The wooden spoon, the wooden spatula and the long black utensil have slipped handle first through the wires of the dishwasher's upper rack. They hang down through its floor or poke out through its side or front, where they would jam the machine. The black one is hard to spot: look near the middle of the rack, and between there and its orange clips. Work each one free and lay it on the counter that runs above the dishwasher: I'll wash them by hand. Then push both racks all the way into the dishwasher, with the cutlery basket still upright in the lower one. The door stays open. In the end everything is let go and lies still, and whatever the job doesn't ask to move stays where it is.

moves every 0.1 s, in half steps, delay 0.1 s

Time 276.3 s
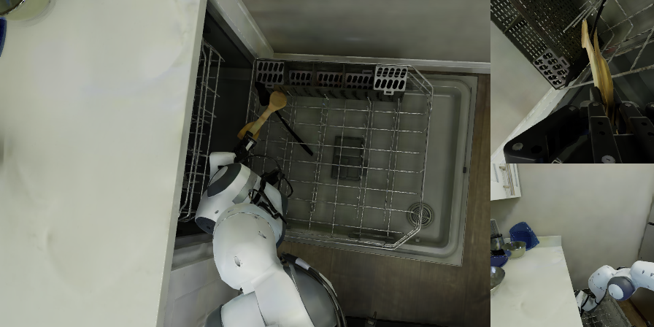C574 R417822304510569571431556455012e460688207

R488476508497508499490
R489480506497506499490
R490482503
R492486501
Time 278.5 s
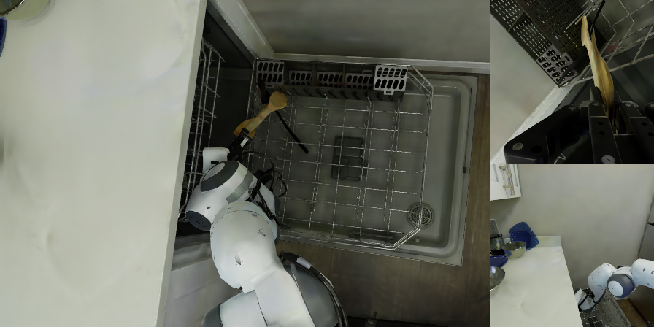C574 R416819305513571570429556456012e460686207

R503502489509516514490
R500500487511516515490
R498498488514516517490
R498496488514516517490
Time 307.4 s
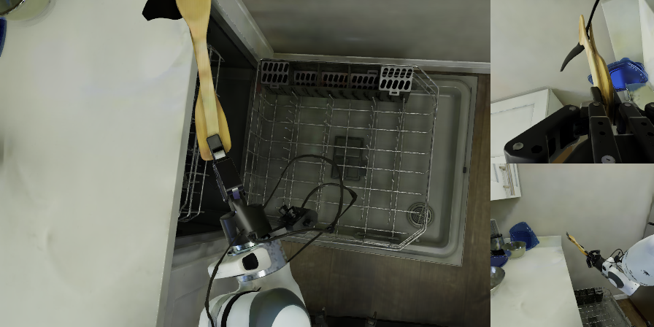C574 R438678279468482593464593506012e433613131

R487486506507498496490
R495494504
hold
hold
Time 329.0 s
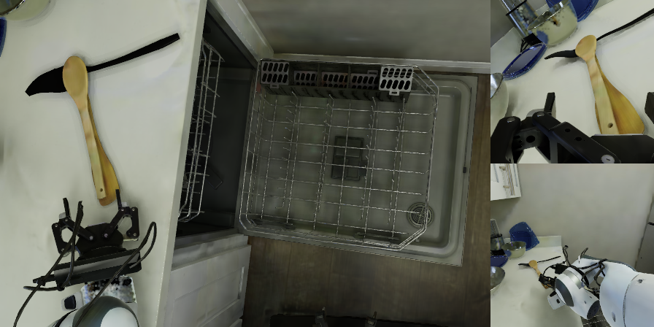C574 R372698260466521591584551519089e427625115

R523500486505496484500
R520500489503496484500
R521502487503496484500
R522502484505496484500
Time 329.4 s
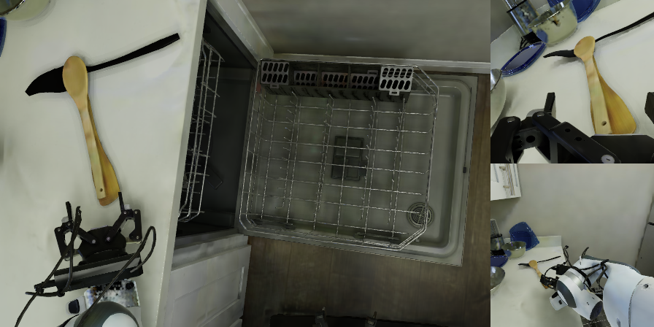C574 R373698258466521591586547521089e428626113

R519502488504498486500
R516502491503498489500
R513502494503498489500
R511502496501498491500
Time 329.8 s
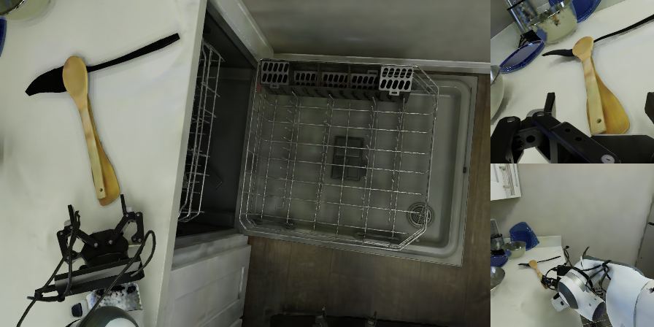C574 R375698257466521592587544522089e428626111

R511504494501498491500
R509504495501498491500
R506504494500498494500
R504502494
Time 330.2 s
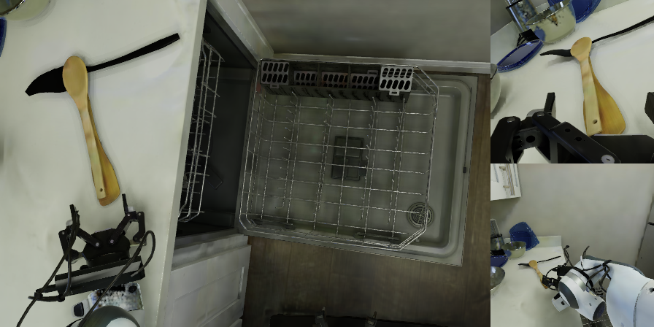C574 R376698257466522592588542523089e428626111

R500500494
R500500494
R498500492
R498500492
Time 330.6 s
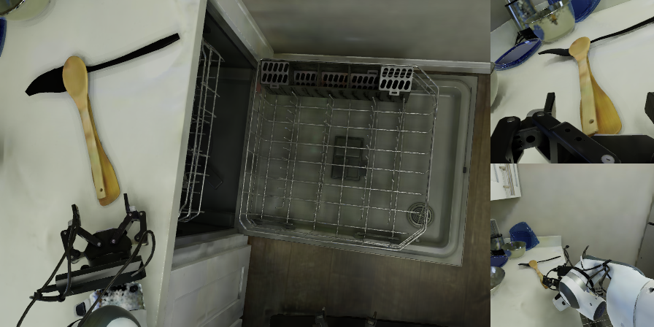C574 R376698257466522592589540523089e428626111

R498498492
R498500492
R500500500500500500500
hold
R492502507
R492502507
R493476511
R494452514
R495426518499500498500
R496412520496500495500
R500500500500500500500
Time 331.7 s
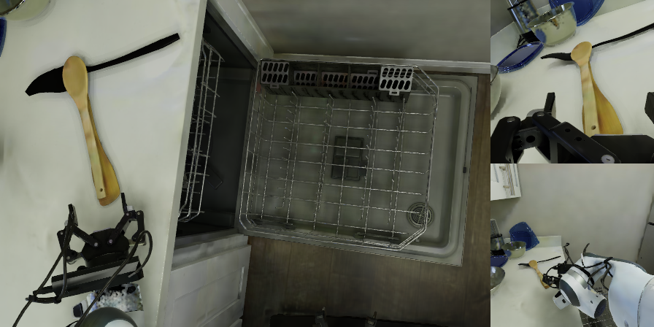C574 R377695258466521592589539524089e429625111

R500500500
R494494502
R488492502
R489492504
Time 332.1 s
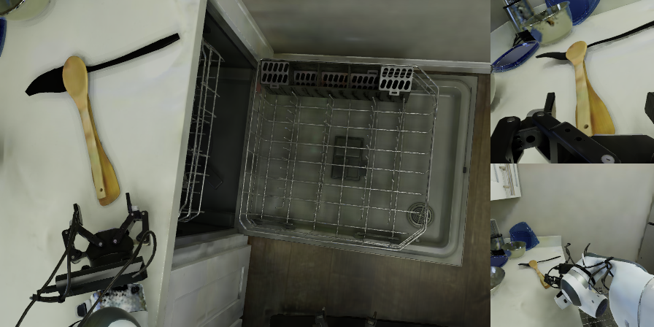C574 R379696258467522592589539523089e429625111

R490504501
R487514500
R487512500
R487512500
R488508502
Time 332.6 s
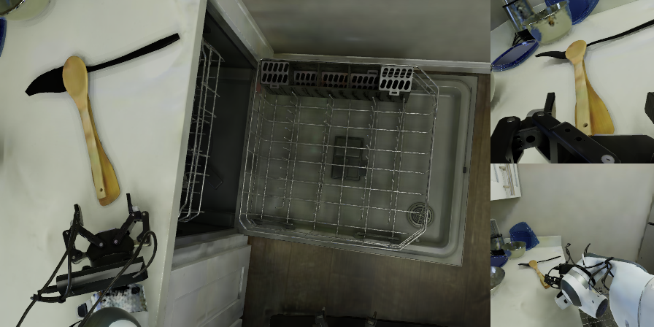C574 R379697257467522592590538523089e429625111

R488508502
R488508502
R488506502
R492504502
R495500504
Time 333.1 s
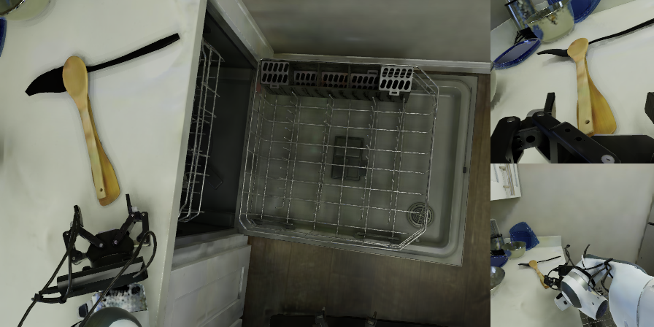C574 R378698257466522591589538524089e429625111

R497500505
R497500505
R499500504
R499500504
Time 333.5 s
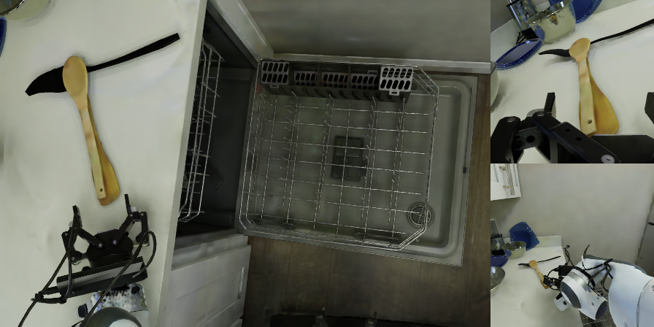C574 R377698257466522591589539524089e429625111

R502500506
R502500506
R502500506e505482515
R502500506e516458529
R504502505e527436546
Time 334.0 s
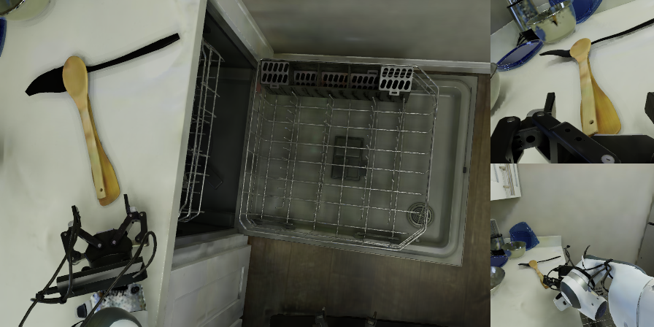C574 R376698257466521592588540524089e429624112

R508502504e541414560
R512498505e554396575
R513494500493502498500e563388583
R508492498494502500500e570390587
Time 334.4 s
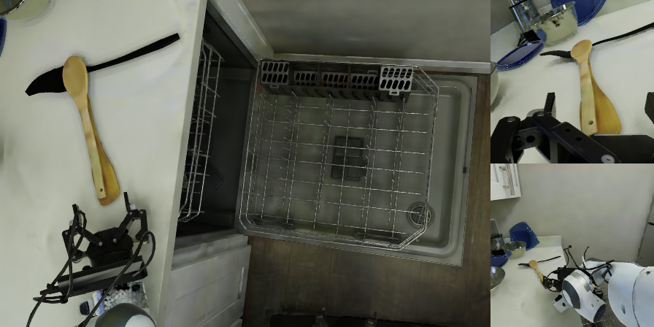C574 R376699258466519592589538525089e430621115

R502492493492500502500e572400586
R499494490495500504500e569414583
R498496492e565430578
R500500494e558446574
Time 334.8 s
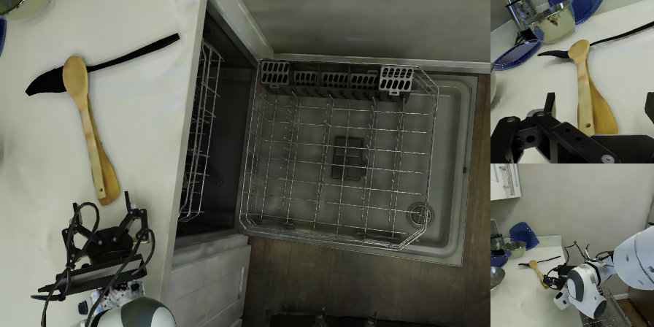C574 R377698258466521592589538524089e439606127

R501506497e550458570
R504508501e546468569
R505510503e544474570
R505510503e546478571
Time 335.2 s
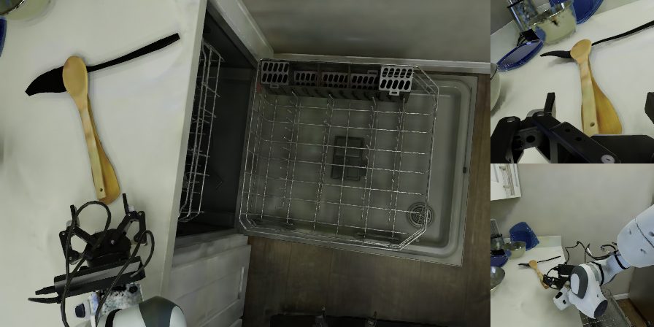C574 R377697257466522591589540524089e450597140

R503508503e549480574
R503504501e554482575
hold
hold
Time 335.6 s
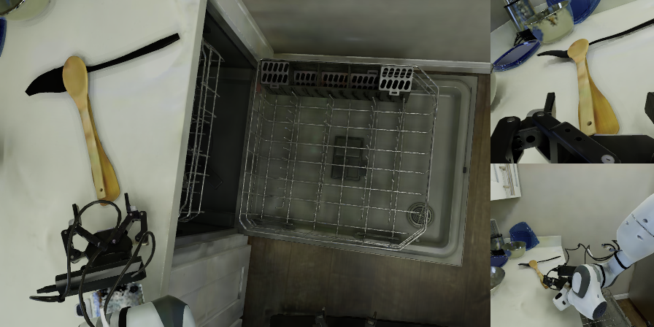C574 R377698258467522592589539523089e457594150

R499504498
R496510495
R494512496
R496510499
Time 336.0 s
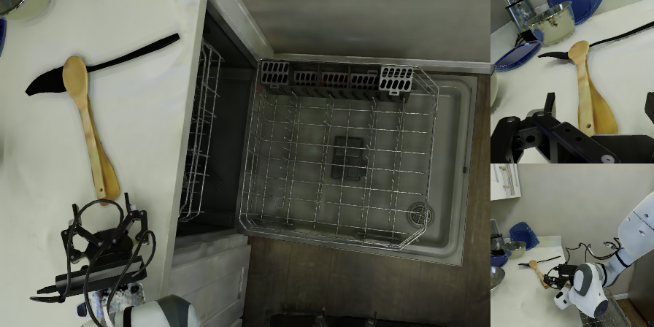C574 R378697257466521592589539524089e460593153

R499508504
R500506506
R500506506
R497504503
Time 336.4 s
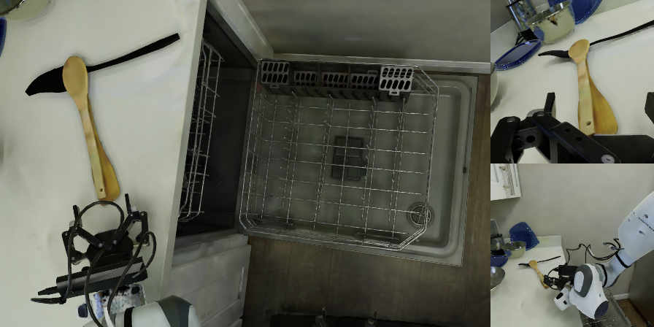C574 R378697257466521592589539524089e460593153

R496504501
R494502502
R494500502
R494500502
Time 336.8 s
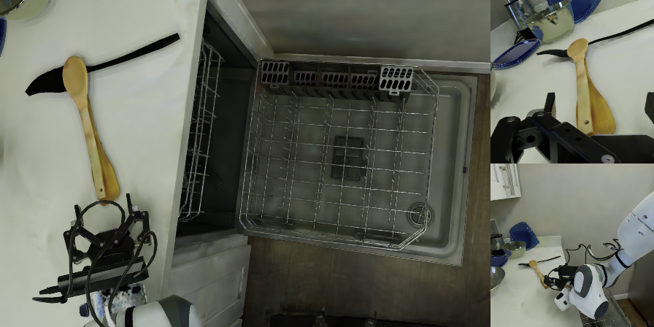C574 R378698257466522592589538524089e459593154

R494498502
R496500501
hold
hold
hold
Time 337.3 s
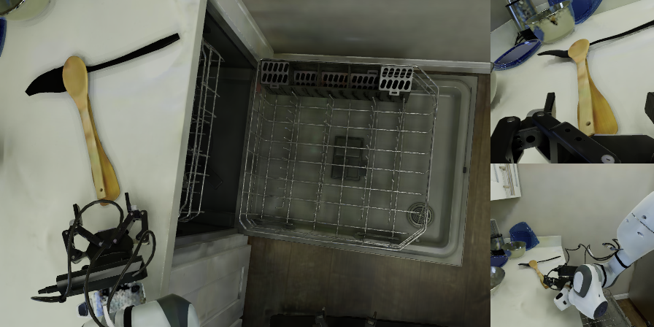C574 R377698258466521592589538524089e459593154

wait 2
R501476508
R504452518
R509424533
R519402544
R526392555
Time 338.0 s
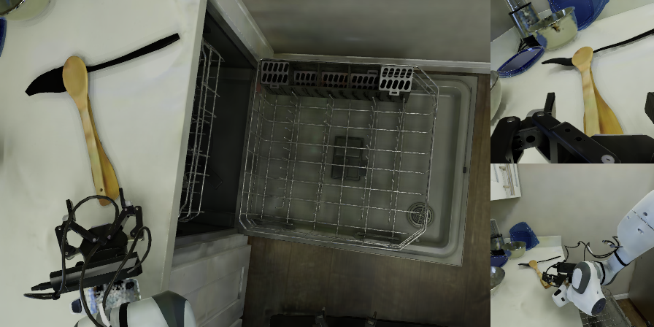C574 R376692261466519592588540524089e461593154

R532388559496498495500
R534392560496498495500
R534396560496496495500
R532398559498496494500
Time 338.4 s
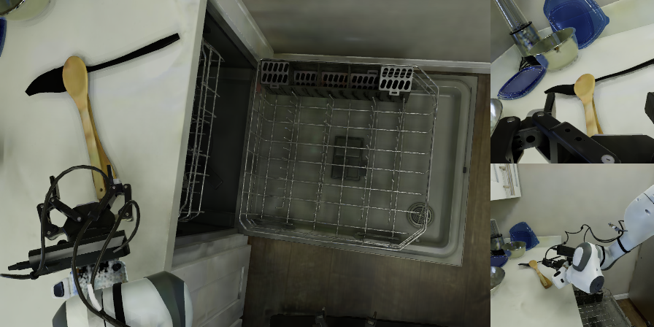C574 R379677271467520592588541523089e468590155

R530400560498496494500
R530400560498496494500
R528400560498496492500
R529400562498496492500
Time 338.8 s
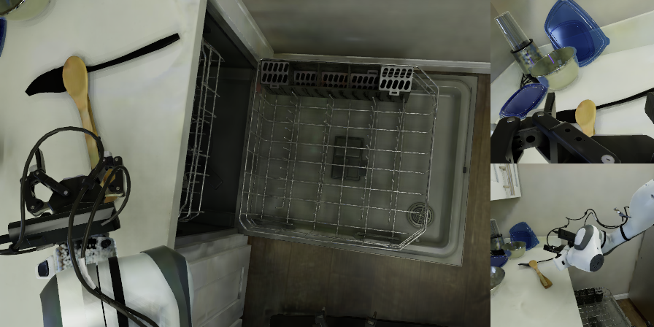C574 R383662280467520592588541523089e474588155

R527402563498496494500
R520432542498498494500
R513462521498498494500
R506488504496498495500
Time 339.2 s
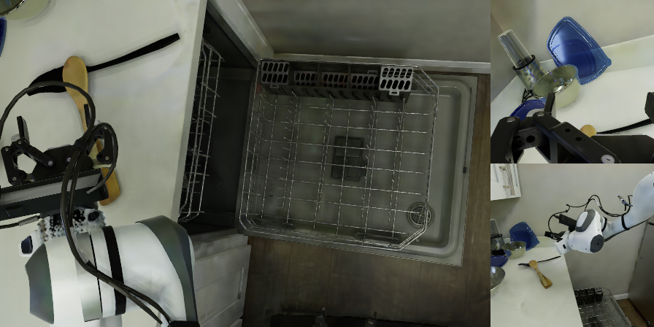C574 R386649289466519592588541524089e476588156

R503500497496500495500
R506500498496500495500
R506500498496500495500
R506500498
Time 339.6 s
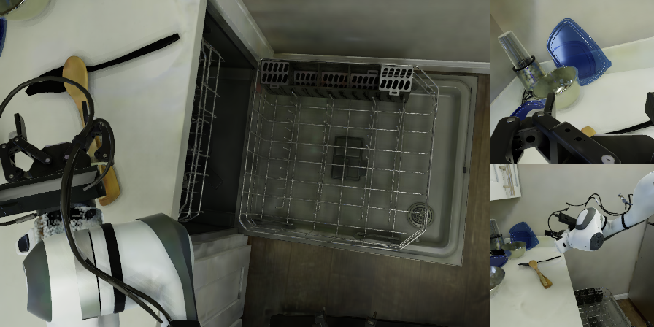C574 R386648290466520592588540524089e476588157

R506498500
R506496500
R504496499
R502498499
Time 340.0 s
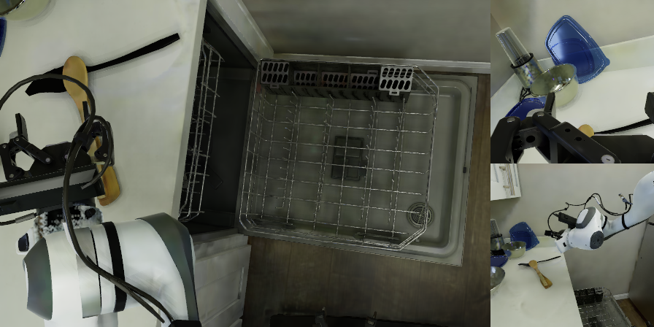C574 R387648290466522592589539524089e476588157

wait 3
R500498500e502500499
R499494504499504504500e500500500
R499486511499508511500e494502502
R495478518499512517500e490504503
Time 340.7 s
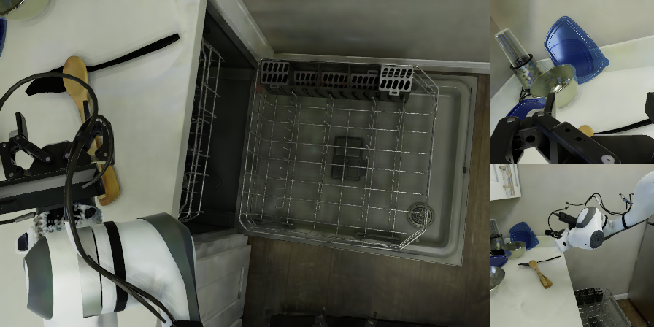C574 R387648290467522592589540522089e477588157

R492470528500516525500e483506506
R493464538500522532500e476508510
R493462549500528538500e468512512
R491462556498534545500e459516517
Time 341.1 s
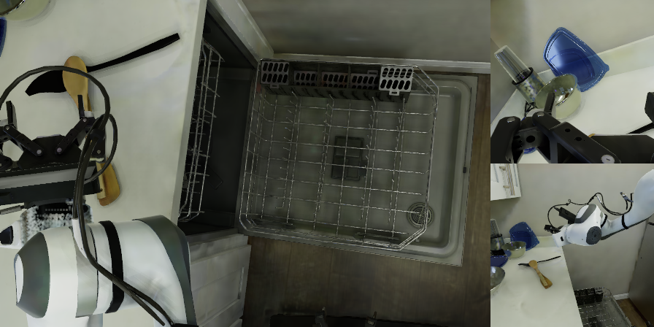C574 R388642293472520594585550515089e476588157

R490464560498538551500e452520522
R491468562497540556500e447524524
R493472563496542560500e443526527
R496478564496546564500e442530529
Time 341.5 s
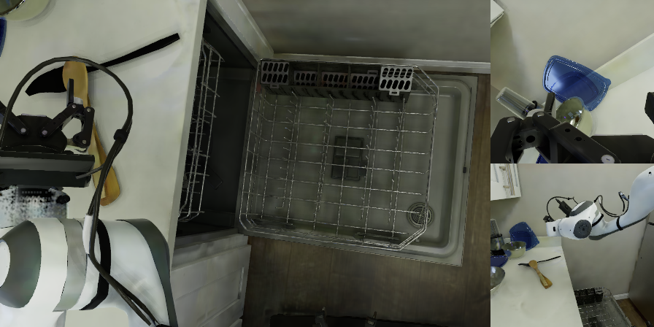C574 R389635300484519597571570498089e473589158

R499486561494548567500e441532532
R500496559493550570500e440534534
R503506554491552570500e440538534
R503518547489556571500e438540537
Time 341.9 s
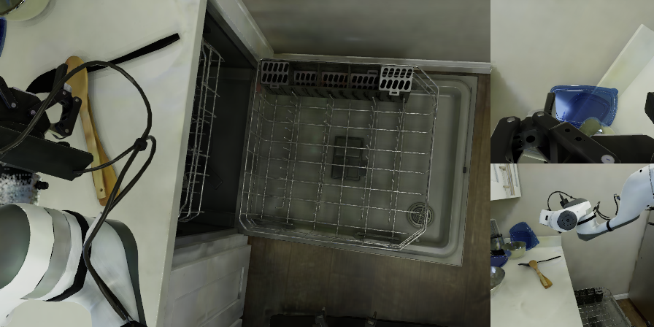C574 R391631307501522597542588479089e468592161

R503532541487558571500e439544539
R498546532485558570500e441546540
R495560525483558571500e442548542
R490572516479558570500e445550543
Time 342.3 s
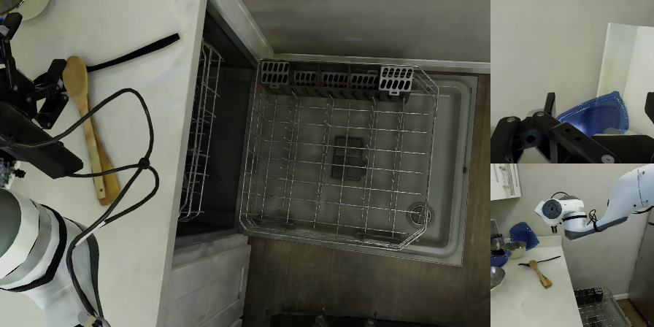C574 R393635311517536592500593463089e462596165

R485584505475558567500e447552543
R477592495472558564500e449554544
R468598485470558562500e451556543
R459602478469558559500e453556545
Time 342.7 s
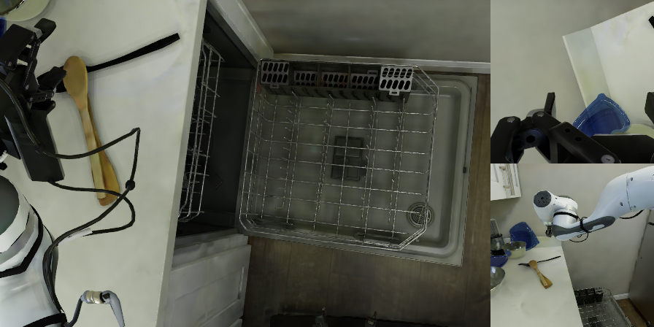C574 R392645310523557579458579455089e457601170

R452604469465556555500e457558543
R445604461464552552500e459558543
R442600456461550548500e463556541
R440596450460546545500e467556540
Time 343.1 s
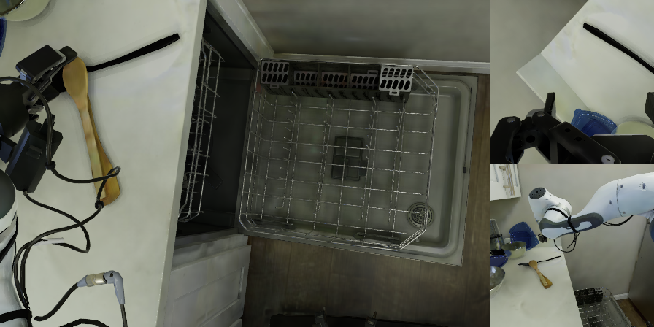C574 R386659305519578560427552456089e452606174

R437588447460542538500e469554540
R436580445460540534500e472552536
R438572444462536531500e473550534
R440566446464532526500e476548531
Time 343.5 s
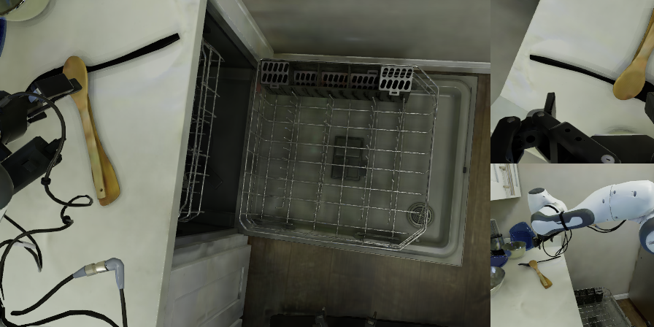C574 R376669296508591540411524462089e450611178

R446558450467528521500e480544530
R454550454470526518500e481542527
R462544460473522513500e485538524
R472538467478518509500e486532521
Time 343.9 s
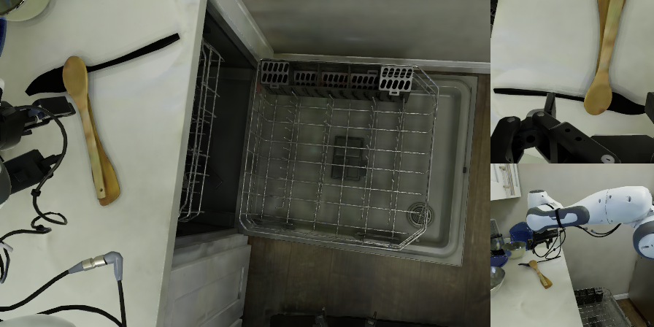C574 R368675289498597525405506470088e448615181

R482534476482514504500e488528516
R493530483487512500500e490524514
R498528488491510497500
R503526489492510494500
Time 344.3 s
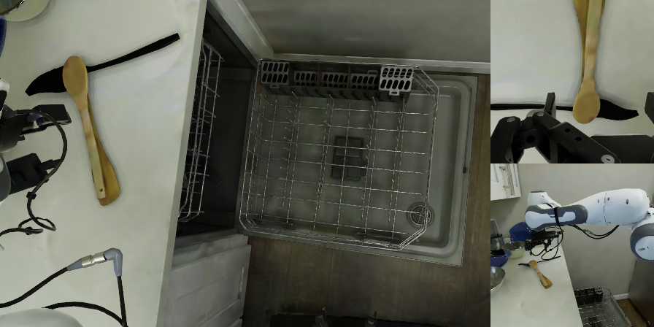C574 R364676287493598520404499472088e447617182

R503526489494510494500
R503526489494508494500
R502522493496506495500
R501516497499504496500
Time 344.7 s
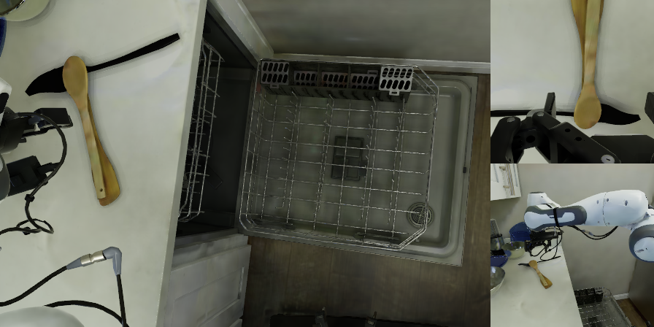C574 R364678286494598518403499475088e447618182

R504506501
R505500503
R505496503
R504496501
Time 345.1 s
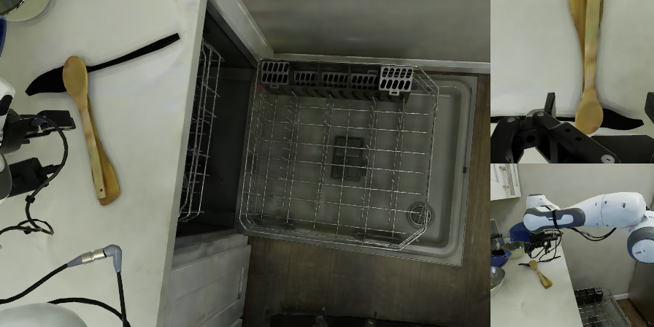C574 R364680285495599517403500476088e446619183

R504498499
R502498499
R501498497
hold
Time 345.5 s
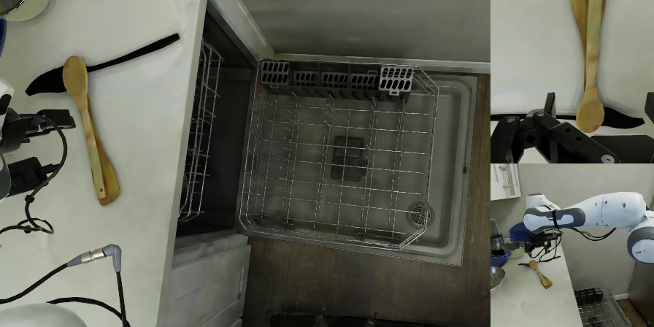C574 R364680286496598517403500476088e446619183

hold
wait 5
R498524507498500501460
R492548515497500499460
R487576525497498499460
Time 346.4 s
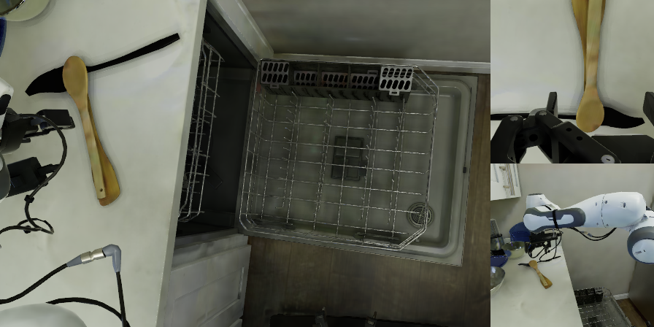C574 R364680286496598517403500476081e446619183

R482594535498498501468
R475600546501498502477
R470600552503498503487
R469586548504496505489
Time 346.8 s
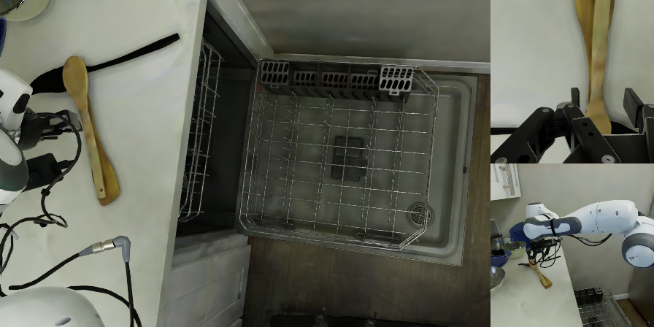C574 R365692288499599515403502477046e444625186

R469574541502496506493
R473556532502496506495
R475542527502496506500
R476534523502496508500
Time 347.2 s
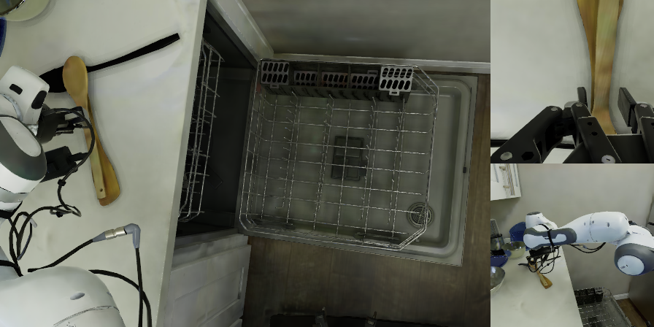C574 R363702292500599516403503476037e442633190

R477532520502496508500
R478532518501496508500
R482534516500496506500
R482528516500496506500
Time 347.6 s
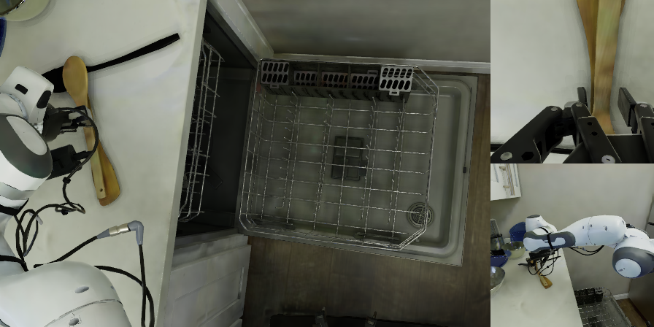C574 R362705293499599516403503476037e442635191

R482526516500496506500
R482526514501496508500
R482526514501496508500
R482528514501496508500
